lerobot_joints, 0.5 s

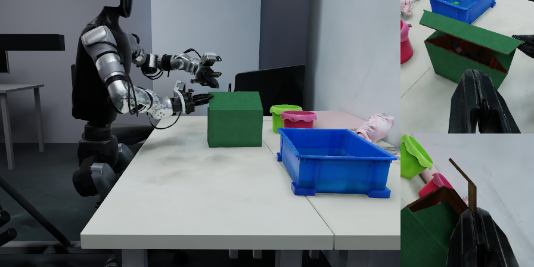R joints -40 -31 73 -16 -4 37 -54, 313 -2 153, 94 31 16, 5 -57 82, 2. L joints -35 66 -22 -4 -55 20 -39, 333 112 181, 49 -79 -38, -85 -53 1, 0. Camera 307 -1138 272, -2 98 -20, 100 2 0
{"right_j1.pos": -39.6, "right_j2.pos": -31.1, "right_j3.pos": 72.7, "right_j4.pos": -15.7, "right_j5.pos": -4.4, "right_j6.pos": 36.7, "right_j7.pos": -54.0, "right_grip.pos": 3, "left_j1.pos": -35.0, "left_j2.pos": 66.2, "left_j3.pos": -21.6, "left_j4.pos": -4.2, "left_j5.pos": -55.3, "left_j6.pos": 20.0, "left_j7.pos": -38.7, "left_grip.pos": 0}

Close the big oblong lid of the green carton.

{"right_j1.pos": -39.4, "right_j2.pos": -31.0, "right_j3.pos": 72.5, "right_j4.pos": -15.7, "right_j5.pos": -4.7, "right_j6.pos": 36.7, "right_j7.pos": -53.8, "right_grip.pos": 0, "left_j1.pos": -43.9, "left_j2.pos": 62.9, "left_j3.pos": -26.1, "left_j4.pos": -4.3, "left_j5.pos": -53.8, "left_j6.pos": 26.4, "left_j7.pos": -37.8, "left_grip.pos": 0}
